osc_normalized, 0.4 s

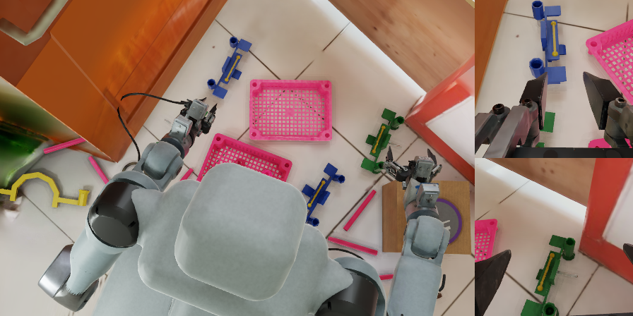R 424 -328 240, 78 23 -58, 29 -96 1, 101. L 361 221 167, 76 -9 -65, -12 -99 0, 33. Camera 1 -3 1792, 15 6 -99, 37 -93 0

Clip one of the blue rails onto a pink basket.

[0.000, 0.000, 0.000, 0.000, 0.000, 0.000, -1.00, 0.258, 0.051, -0.227, 0.002, 0.059, 0.025, 0.37]
